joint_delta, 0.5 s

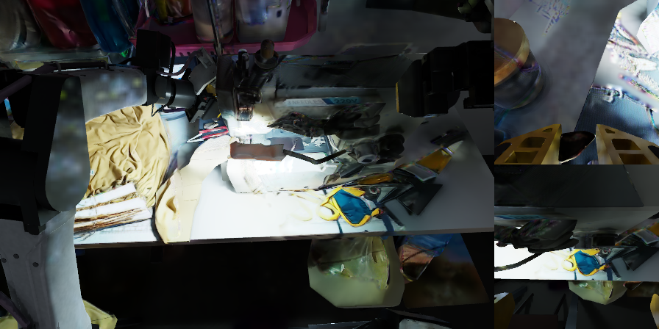R joints -12 77 98 -83 -6 -11, 277 -271 396, 48 0 -88, 1 -100 0, 94. L joints -10 130 91 -13 44 45, 510 21 150, 32 -76 -57, -93 -35 -6, 23. Camera 49 -2 649, 49 -5 -87, -6 -100 3

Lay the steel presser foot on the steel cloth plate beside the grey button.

L500531504499516498495
